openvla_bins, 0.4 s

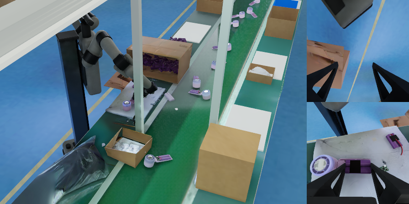R -115 -41 2447, -58 33 74, 57 -48 66, 66. L -527 -313 2907, 0 81 59, -98 -12 15, 89. Base. Camera 1449, 0 -81 -58

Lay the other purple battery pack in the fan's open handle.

125 131 129 127 129 128 160 128 128 128 128 128 128 252 128 128 128
